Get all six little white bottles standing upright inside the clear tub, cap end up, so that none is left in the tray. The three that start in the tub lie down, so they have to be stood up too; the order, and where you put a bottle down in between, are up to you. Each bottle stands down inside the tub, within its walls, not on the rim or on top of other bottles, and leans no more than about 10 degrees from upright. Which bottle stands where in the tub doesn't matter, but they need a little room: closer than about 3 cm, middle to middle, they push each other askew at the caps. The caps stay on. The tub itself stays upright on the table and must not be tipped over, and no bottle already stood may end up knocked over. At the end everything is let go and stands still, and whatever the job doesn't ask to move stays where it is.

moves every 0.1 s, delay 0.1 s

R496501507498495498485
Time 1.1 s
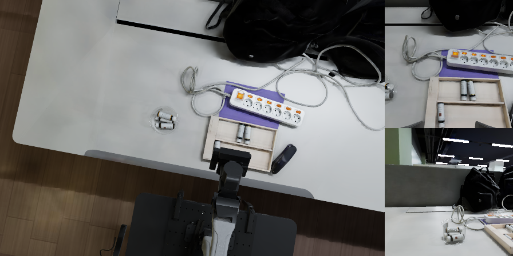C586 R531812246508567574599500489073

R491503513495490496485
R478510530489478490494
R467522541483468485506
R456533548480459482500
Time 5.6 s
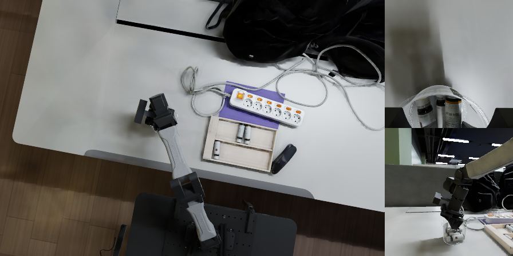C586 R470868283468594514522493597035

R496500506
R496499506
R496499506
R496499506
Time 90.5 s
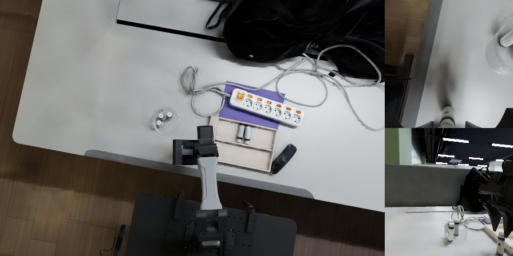C586 R500857247453588494493503600045

hold
R500500500500500500467
R500500500500500500467
R500500500500500500482
R500500500500500500495
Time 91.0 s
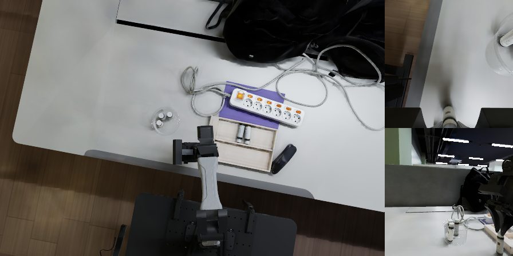C586 R500857247453588494493503600018

R500500500500500500495
R500500500500500500495
R500495501502500500505
R500490502503500500500
R497478507506505499500
R495469511507510498500
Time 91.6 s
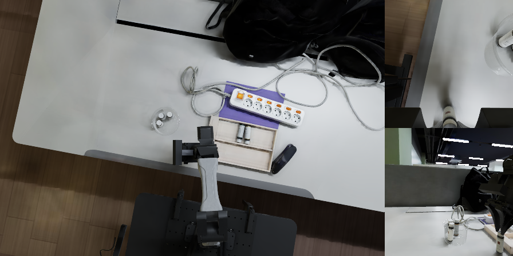C586 R500855247453588497493500600018

R484464520505524496500
R475463528502536494500
R459462535501548498500
R453462535501556502500
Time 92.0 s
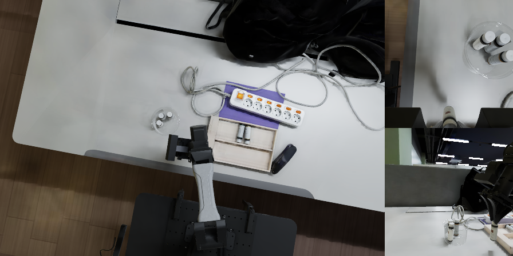C586 R495846254457589512513493599018

R450465530500559509500
R448469527499559513500
R457480520498549514500
R466489515497539512500
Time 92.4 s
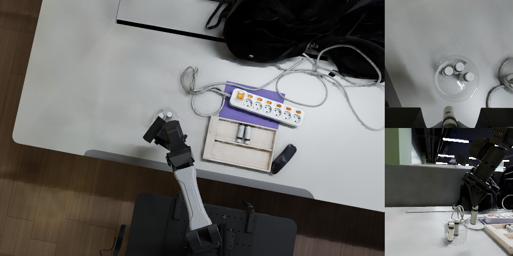C586 R476831264462583540564492576018

R481499509496526508500
R489502509497517504500
R492504508498509501500
R492503507499505500500
